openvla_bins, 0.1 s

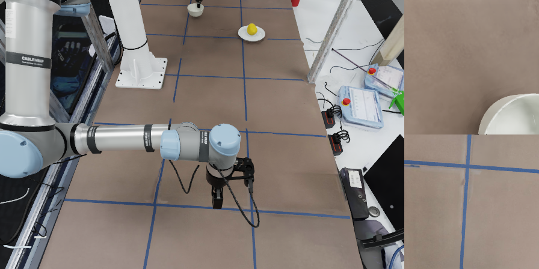R 44 197 828, -4 61 79, 0 79 -61, 88. L -24 -946 1789, -10 75 65, -40 57 -72, 6. Camera 986, -1 -57 -82

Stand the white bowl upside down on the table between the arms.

128 128 128 128 128 128 255 128 127 127 128 128 128 1
